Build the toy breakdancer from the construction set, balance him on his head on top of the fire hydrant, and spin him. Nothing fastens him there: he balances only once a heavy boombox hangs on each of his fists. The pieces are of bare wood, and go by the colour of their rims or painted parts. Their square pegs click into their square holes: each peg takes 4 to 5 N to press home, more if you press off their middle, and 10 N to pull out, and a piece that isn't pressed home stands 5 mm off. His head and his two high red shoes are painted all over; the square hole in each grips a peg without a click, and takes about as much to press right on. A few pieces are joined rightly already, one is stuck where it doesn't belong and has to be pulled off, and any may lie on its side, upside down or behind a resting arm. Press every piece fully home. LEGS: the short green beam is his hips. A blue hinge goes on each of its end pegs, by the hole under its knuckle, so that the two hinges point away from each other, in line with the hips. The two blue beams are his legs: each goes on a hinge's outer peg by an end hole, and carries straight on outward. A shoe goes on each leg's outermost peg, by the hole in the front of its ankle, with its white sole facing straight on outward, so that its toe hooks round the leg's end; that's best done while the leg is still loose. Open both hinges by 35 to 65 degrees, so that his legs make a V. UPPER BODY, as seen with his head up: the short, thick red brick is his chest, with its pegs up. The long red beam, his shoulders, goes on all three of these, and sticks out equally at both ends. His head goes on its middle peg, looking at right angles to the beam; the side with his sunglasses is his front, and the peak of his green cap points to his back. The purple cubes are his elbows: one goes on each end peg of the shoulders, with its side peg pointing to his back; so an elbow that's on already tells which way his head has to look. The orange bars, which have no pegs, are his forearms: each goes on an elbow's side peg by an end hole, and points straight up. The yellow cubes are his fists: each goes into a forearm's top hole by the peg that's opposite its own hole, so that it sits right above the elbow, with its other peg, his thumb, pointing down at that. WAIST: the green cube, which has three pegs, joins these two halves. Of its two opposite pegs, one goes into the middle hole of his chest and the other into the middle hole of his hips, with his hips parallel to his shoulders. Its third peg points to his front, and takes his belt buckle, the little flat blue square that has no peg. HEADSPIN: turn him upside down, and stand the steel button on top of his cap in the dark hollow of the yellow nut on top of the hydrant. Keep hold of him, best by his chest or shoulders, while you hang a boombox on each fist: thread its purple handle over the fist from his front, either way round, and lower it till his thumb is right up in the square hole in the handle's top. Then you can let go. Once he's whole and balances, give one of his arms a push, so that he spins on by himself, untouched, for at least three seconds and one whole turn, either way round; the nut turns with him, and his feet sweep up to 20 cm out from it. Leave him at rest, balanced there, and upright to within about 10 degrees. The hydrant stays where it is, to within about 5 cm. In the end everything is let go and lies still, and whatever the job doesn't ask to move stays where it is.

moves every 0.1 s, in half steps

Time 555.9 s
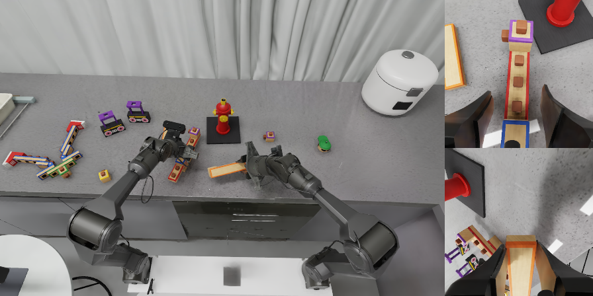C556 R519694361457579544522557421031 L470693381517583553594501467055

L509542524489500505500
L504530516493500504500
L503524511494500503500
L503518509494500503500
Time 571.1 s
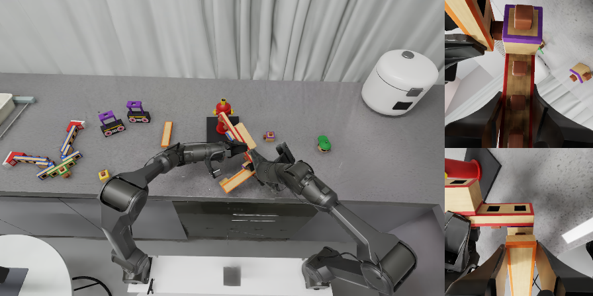C556 R527687354461578549554562443031 L521683369597508521480575564031

hold
hold
hold
hold
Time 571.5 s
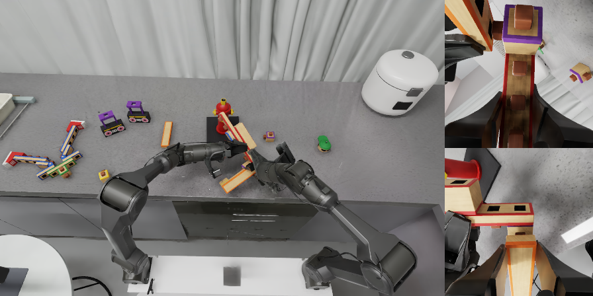C556 R527687353462578549554562443031 L521683369597508521480575564031

hold
R501500501
R503498503
R500502503
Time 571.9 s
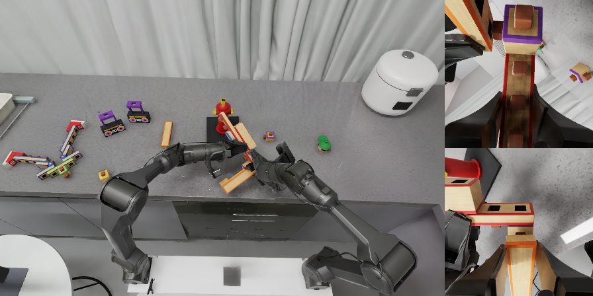C556 R527687353462578549555562444031 L521683369597508521480575564031

R499504504497502500490
R498506507
R498506507
R500506506
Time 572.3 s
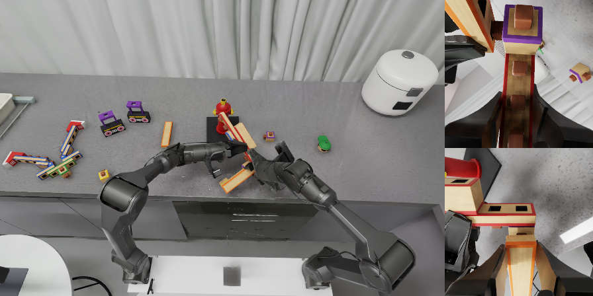C556 R526687354462579549555561444031 L521683369597508521480575563031

R501506504
R501504504
R501504504
R501504504
R501504504
R501504504
R500504503
R500502503
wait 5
R504496496501502501490
R506490489504500501490
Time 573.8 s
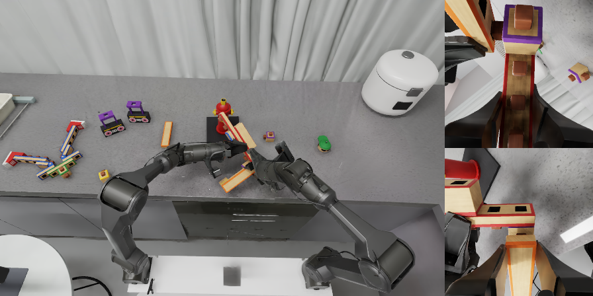C556 R527687354462579548554561442031 L521683369597509521480575563031

R506490489
R504492490
R501496496
R500500500501498499490 L499502504
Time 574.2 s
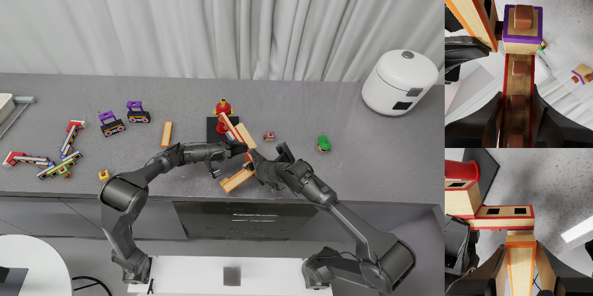C556 R527687354462579549554561442031 L522683368598508520481575563031

R500502503 L499502504
R500504506500500497490 L499502504
R499502504 L499502504
L499502504
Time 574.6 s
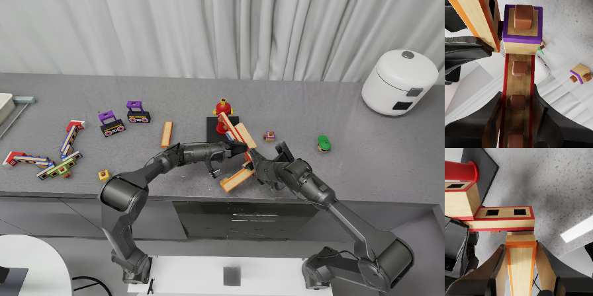C556 R527688355463579548554561441031 L521683369598508520480575563031

hold
hold
hold
hold
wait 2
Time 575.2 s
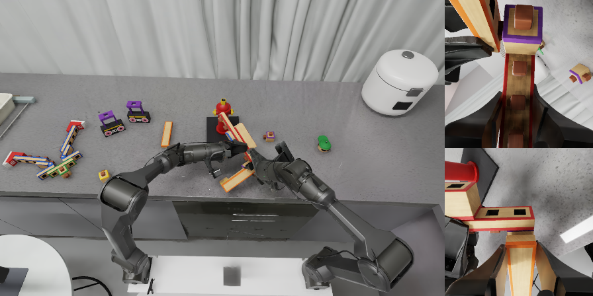C556 R527688355463579548554561442031 L521683369598508521480575563031

R500510503497498497490 L504484490501504496490
R500518506496500496490 L509472483502506493490
R500518506496500496490 L509472483502506493490
R501522504496500496490 L513462476500508489490
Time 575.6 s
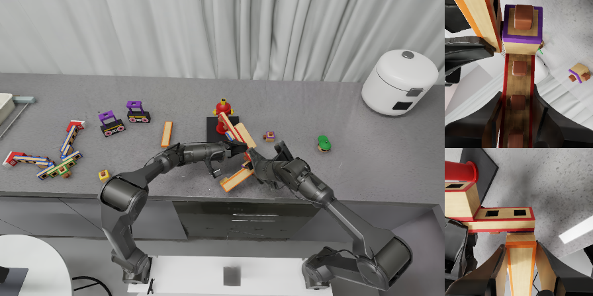C556 R527689355464580548555560442031 L521683369597509521480575563031

R503524503494500494490 L515454472502510487490
R504524504494500494490 L516450468500512486490
R504524501494500494490 L518444466502512484490
R506524500494500494490 L518446466502512484490
R507526502494500494490 L518442464500514483490
R507528502494500494490 L519436459502516482490
R507532502493500493490 L522432457502516482490
R507534502493500493490 L522428454502516479490
R507534502493500493490 L522428454502516479490
R507532502493500493490 L522430454502516479490
